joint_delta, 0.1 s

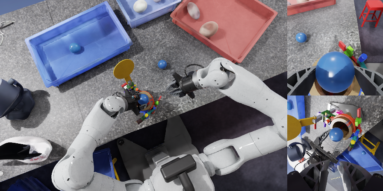R joints 87 -34 -71 -115 -116 9 -60, 350 -126 411, 19 63 -75, -81 -34 -48, 19. L joints 135 62 -120 -104 -95 -1 -34, 404 -17 238, 3 -70 -72, -100 -3 -2, 56. Camera 191 77 1257, 22 -10 -97, -41 -91 0

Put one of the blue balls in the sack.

R500500500500500500500499 L509502503502505494504460
